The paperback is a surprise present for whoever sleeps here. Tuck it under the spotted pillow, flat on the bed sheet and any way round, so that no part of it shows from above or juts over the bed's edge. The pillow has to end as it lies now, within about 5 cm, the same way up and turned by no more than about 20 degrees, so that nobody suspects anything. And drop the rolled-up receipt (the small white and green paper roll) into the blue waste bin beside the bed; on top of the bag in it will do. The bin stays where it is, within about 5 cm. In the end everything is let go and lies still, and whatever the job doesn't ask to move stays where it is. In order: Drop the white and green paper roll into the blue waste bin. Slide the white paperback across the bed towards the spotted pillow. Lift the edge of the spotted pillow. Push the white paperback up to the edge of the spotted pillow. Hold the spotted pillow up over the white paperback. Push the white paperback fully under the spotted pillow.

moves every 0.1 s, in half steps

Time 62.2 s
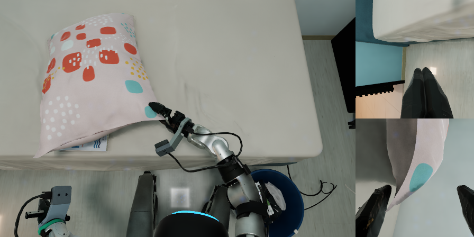C573 R480667313419522555482402512078e543654250 L394683245433553552564577504000e452661187

hold
hold
R496498486505506509500 L500500500498500500520
R492494473513512520500 L500500500498500500520
R479492453515514518500 L500500500500500500533
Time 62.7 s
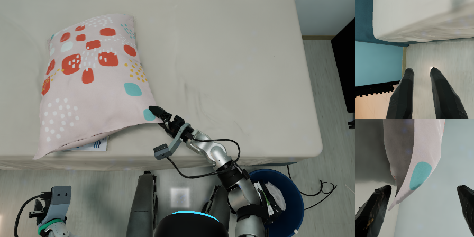C573 R480668310421515559489401511078e544658246 L394683245433553552564577504023e452661187

R467486442512512510500 L500500500500500500521
R463488439509510505500 L500500500500500500530
R461494443504506501500 L500500500500500500521
R469498452504504499500 L500500500500500500511
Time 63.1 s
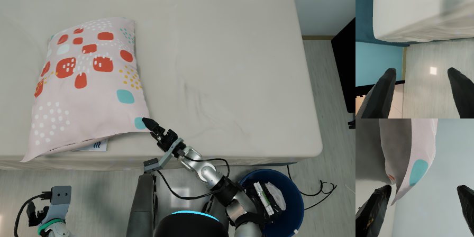C573 R475667302424510564493401508078e544665240 L394683245433553552564577504057e452661187

R479498469
R482502472 L500500500500500500520
R480506473 L500502500500500500520
R479508471500500500500 L500500500500500500511
